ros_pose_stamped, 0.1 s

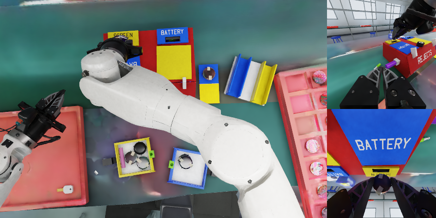R 573 166 151, 61 3 -79, -6 100 0, 40. L 414 347 127, 80 -45 -41, -49 -87 0, 0. Camera 301 -1 868, 9 5 -99, 0 -100 -5
right_pose: {position: {x: 0.5727, y: 0.1664, z: 0.1507}, orientation: {x: -0.027, y: 0.946, z: 0.007, w: 0.324}}
right_gripper: {position: 0.0400}
left_pose: {position: {x: 0.4144, y: 0.3473, z: 0.1274}, orientation: {x: 0.811, y: -0.212, z: 0.527, w: 0.139}}
left_gripper: {position: 0.0000}

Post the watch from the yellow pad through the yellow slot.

right_pose: {position: {x: 0.5730, y: 0.1653, z: 0.1458}, orientation: {x: -0.027, y: 0.946, z: 0.007, w: 0.324}}
right_gripper: {position: 0.0251}
left_pose: {position: {x: 0.4146, y: 0.3471, z: 0.1275}, orientation: {x: 0.812, y: -0.212, z: 0.526, w: 0.139}}
